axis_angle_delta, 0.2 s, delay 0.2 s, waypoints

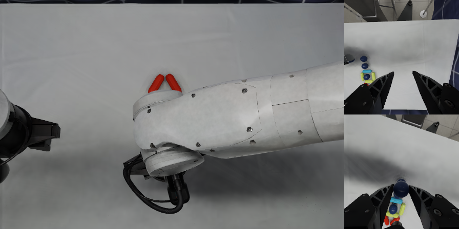R 291 11 91, 0 0 -100, -26 97 0, 34. L 306 238 196, 0 0 -100, 0 100 0, 45. Camera 148 -4 847, 31 1 -95, 0 -100 -1

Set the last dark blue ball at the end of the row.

right position: -2.1 0.2 -3.3; rotation: -0.28 0.82 0.49 0.6; gripper: 2.4
left position: -0.1 0.0 0.0; gripper: 4.4
